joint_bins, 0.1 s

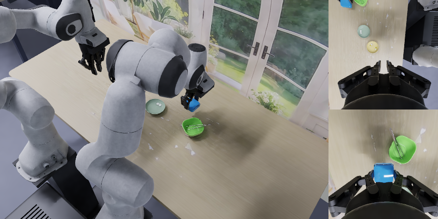R joints 5 21 5 -124 -4 146 63, 560 -126 87, 1 0 -100, -100 9 -1, 59. L joints -1 -39 4 -159 -4 119 49, 324 220 271, -1 -11 -99, -100 -1 1, 20. Camera -221 -588 1122, 50 40 -77, 62 -78 0

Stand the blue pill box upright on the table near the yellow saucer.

131 125 129 122 128 130 132 57 126 130 131 126 124 132 131 60
